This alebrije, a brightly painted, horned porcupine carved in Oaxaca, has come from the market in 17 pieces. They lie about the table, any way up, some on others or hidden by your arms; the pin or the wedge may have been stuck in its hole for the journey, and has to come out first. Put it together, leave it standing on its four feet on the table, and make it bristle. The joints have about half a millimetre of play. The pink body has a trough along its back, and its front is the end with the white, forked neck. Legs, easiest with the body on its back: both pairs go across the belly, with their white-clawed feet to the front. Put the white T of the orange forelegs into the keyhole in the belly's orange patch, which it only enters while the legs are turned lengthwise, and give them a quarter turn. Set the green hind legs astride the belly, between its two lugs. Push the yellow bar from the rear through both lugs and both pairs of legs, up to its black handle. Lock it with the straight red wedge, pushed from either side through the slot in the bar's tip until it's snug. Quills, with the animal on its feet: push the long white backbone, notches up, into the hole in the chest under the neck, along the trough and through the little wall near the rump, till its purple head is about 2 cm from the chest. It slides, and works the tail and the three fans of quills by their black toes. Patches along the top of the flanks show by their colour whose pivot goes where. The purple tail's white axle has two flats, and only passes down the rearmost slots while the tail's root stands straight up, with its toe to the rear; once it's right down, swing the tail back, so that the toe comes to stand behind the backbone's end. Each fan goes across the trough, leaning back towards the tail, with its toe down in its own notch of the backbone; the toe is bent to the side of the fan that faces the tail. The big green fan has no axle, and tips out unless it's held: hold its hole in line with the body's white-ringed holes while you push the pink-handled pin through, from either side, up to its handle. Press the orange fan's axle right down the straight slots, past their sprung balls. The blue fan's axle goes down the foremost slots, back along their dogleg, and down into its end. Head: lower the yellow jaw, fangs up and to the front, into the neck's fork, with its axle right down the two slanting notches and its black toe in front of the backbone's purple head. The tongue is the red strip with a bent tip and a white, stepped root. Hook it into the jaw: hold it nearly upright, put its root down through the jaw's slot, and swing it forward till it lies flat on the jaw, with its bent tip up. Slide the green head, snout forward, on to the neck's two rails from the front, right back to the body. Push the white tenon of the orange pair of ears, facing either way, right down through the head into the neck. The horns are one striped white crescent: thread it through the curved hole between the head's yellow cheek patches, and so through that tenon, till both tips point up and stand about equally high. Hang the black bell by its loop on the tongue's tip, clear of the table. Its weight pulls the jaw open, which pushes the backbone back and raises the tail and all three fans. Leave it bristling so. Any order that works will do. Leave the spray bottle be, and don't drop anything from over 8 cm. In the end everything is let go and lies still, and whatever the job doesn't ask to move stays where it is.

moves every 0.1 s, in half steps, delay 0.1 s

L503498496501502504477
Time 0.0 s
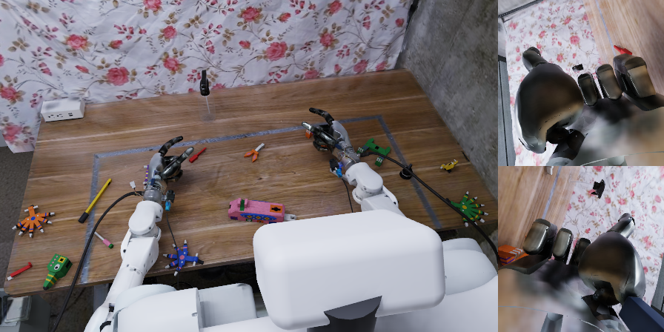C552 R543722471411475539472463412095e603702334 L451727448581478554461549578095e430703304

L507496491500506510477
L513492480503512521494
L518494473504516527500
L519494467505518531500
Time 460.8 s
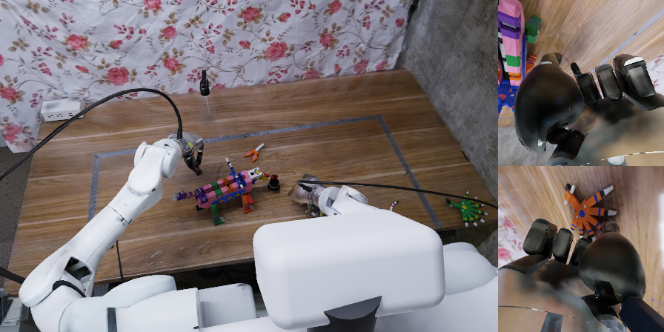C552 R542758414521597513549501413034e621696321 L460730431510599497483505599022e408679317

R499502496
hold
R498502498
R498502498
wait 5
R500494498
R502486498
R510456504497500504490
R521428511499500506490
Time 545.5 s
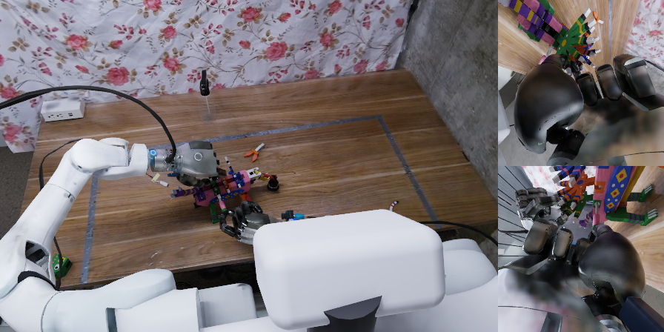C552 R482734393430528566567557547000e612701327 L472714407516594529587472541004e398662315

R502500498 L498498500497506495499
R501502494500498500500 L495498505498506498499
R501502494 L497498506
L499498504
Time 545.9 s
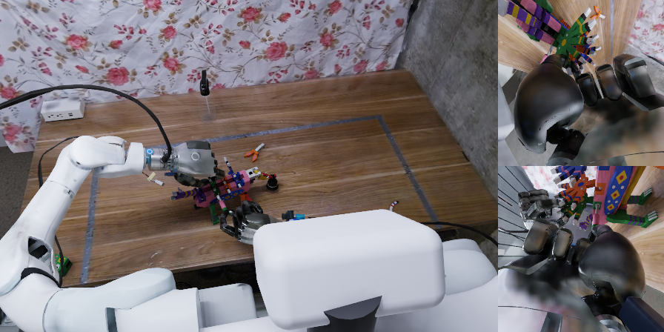C552 R482734393431527567567557547000e612701327 L472714407520594527588470538004e399662317

L499500504
L497500504
L497500504
L497500504
L497500504
L497500504
L499500504
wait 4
R498500502
R497500504
R497498506
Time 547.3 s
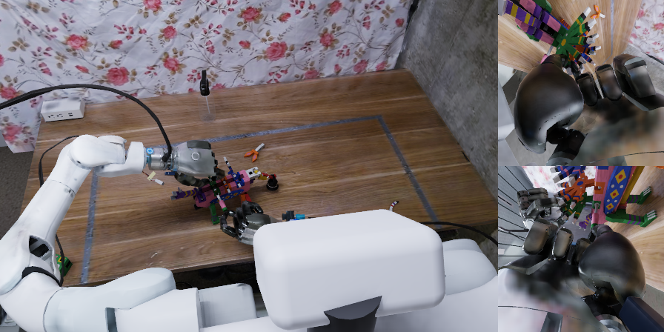C552 R483735393430528566567557547000e612701327 L472714407520594527588470538004e399662318

R495496507
R495498507
R495498509
R495498509
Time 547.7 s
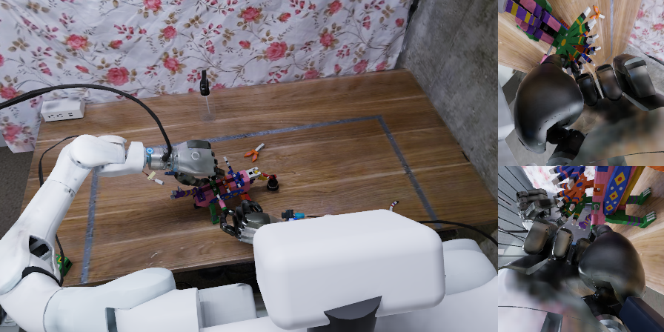C552 R482735393430528566567557547000e611701328 L472714407520594527588470538004e399662318

R494496511
R495496509
R496494510
R497496508
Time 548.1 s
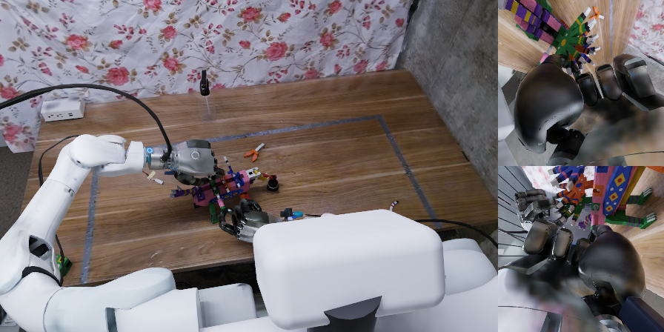C552 R481735394430528566567557547000e610701329 L472714408520594527588470538004e399662318

R497496506
R497496504
R498498502
R498496502
R499496504
R499498504
hold
R498496502
R498496502
R498496502
R498496502
R498496502
R498496502
R498496502
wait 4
R500500502
R499500504
R499500508
R496500510
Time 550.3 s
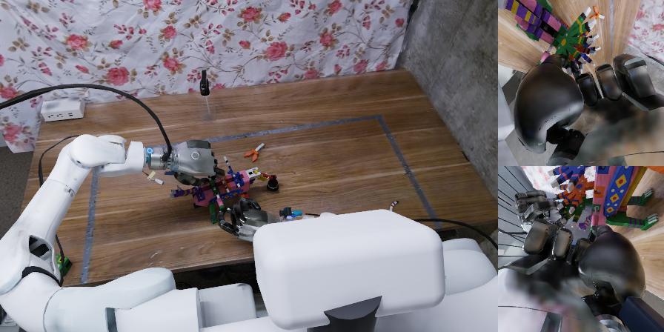C552 R481734395430528566567557547000e610701329 L472714408520594527588470538004e399662318

R496500512
R498500512
R498500512
R498498514
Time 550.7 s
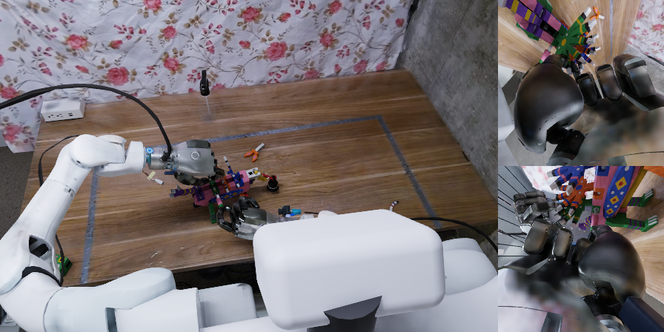C552 R480735396430528566567557547000e609702330 L472714408520594527588470538004e399662318

R500500500
R500500500
hold
hold
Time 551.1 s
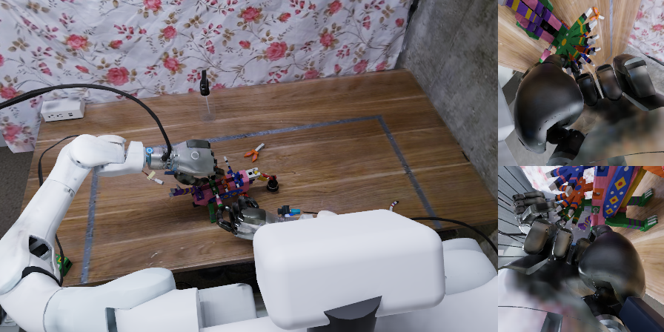C552 R480735397430528566567557547000e608702330 L472714408520594527588471538004e399662318

hold
L500500498500500500517
L500500498500500500517
L500500500500500500510
L495498505
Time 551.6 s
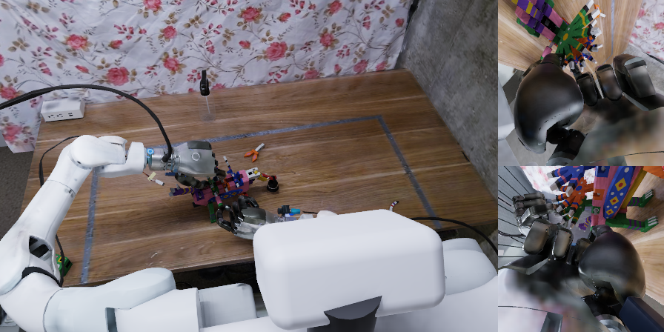C552 R480734397430528566567557547000e608702330 L473714407520594526588470537014e399662318

L495496507
L495496507
L495496507
L495498507
L495498507
L495498507
L495498509
L495498509
L495496507
L495498507
L495498507
L495496507
L495496507
L495496507
L497496508
L497496508
L497498508
L497496506
L497496506
L497496506
L499496506
L499496506
L499498506
L499496506
L499496504
L499498504
L499498504
L499498504
L497492504
L498488502
R500500502 L494480499
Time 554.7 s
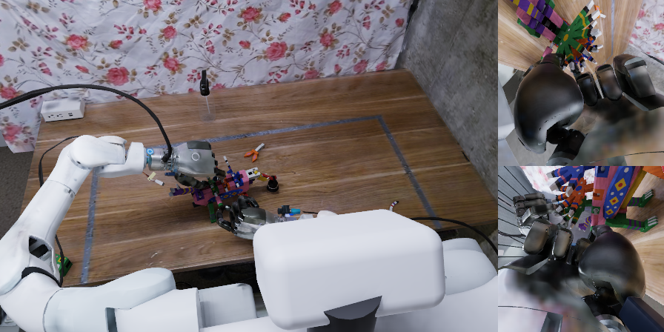C552 R480734397430528566567557547000e608702330 L472714407520594527588471538015e399662317

R499500504 L492476497
R497500508 L492474497
R495498509 L493476495
R495498509e497494518 L493476495
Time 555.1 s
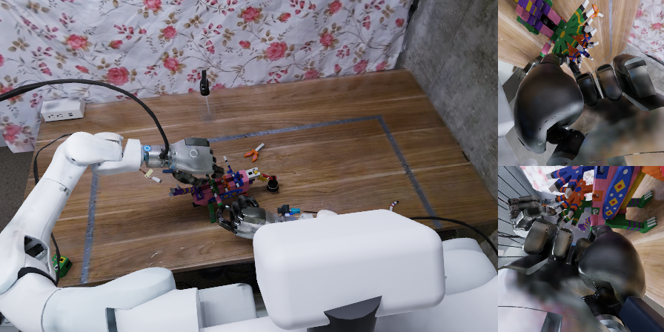C552 R480735398430528566567557547000e608702331 L472710406520594527588470538015e398660317

R497500508e499494518 L492480497e491478495
R499502506 L494484499e492478497
R499502506 L494486499
R497500508 L494484499
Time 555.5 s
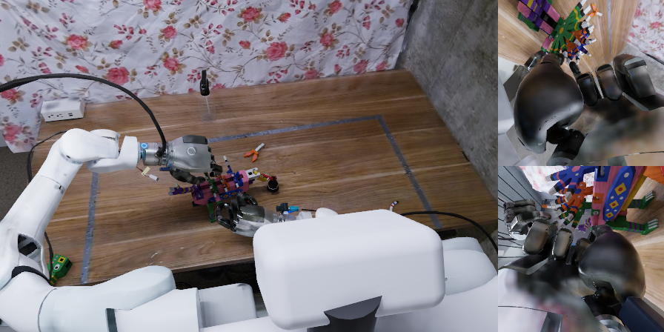C552 R479735399430528566567557547000e607701333 L471707405520594527588470538015e397657316

R496500510 L496490501
R495500509 L498496502
R495500507
R495500505
